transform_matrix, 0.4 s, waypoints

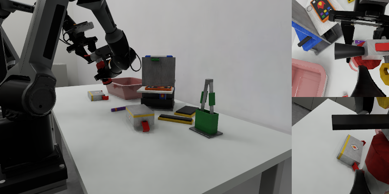R 308 77 149, 4 94 -35, 93 9 36, 43. L 267 107 224, 42 -49 -77, -91 -22 -35, 36. Camera -6 -723 243, 53 82 -22, 84 -55 0
right matrix: -0.367 0.929 0.038 0.308 0.335 0.094 0.938 0.077 0.868 0.357 -0.346 0.149; gripper: 0.043
left matrix: 0.001 -0.910 0.416 0.267 -0.843 -0.224 -0.488 0.107 0.537 -0.350 -0.767 0.224; gripper: 0.036

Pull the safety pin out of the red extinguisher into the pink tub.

right matrix: -0.368 0.929 0.037 0.308 0.333 0.095 0.938 0.077 0.868 0.358 -0.344 0.149; gripper: 0.000
left matrix: -0.009 -0.912 0.411 0.266 -0.843 -0.214 -0.494 0.105 0.538 -0.351 -0.766 0.224; gripper: 0.030
